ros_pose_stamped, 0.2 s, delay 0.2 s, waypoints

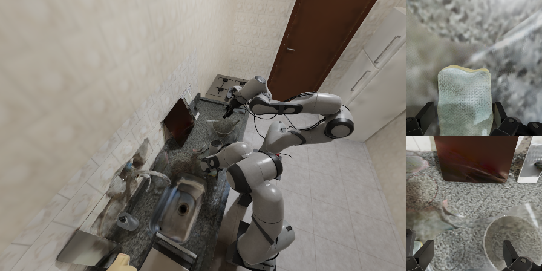R 371 -372 378, 49 -1 -87, 3 -100 3, 88. L 351 -106 13, -1 0 -100, -100 -3 1, 79. Camera 232 484 1150, 21 -60 -77, -94 -34 1
right_pose: {position: {x: 0.3710, y: -0.3725, z: 0.3783}, orientation: {x: 0.967, y: 0.020, z: 0.254, w: 0.010}}
right_gripper: {position: 0.0884}
left_pose: {position: {x: 0.3511, y: -0.1062, z: 0.0133}, orientation: {x: 0.717, y: -0.697, z: -0.001, w: 0.004}}
left_gripper: {position: 0.0791}

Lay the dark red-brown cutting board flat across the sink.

right_pose: {position: {x: 0.4084, y: -0.3905, z: 0.3607}, orientation: {x: 0.968, y: 0.064, z: 0.239, w: 0.036}}
left_pose: {position: {x: 0.3531, y: -0.1052, z: 0.0183}, orientation: {x: 0.721, y: -0.693, z: -0.001, w: 0.000}}
left_gripper: {position: 0.0802}
